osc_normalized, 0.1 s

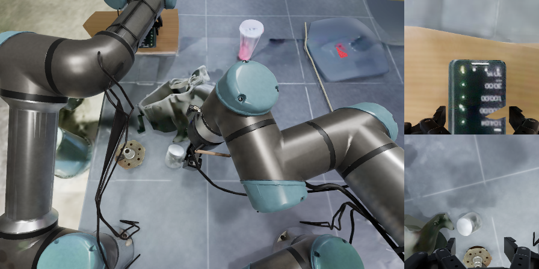R 259 35 214, 6 30 -95, -98 22 1, 70. L 852 250 15, -1 0 -100, -8 100 0, 87. Camera 72 2 749, 38 0 -92, 1 -100 0

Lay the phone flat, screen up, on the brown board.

[0.000, 0.000, 0.000, 0.000, 0.000, 0.000, -0.60, -0.001, 0.000, 0.012, 0.000, 0.000, 0.000, -1.00]
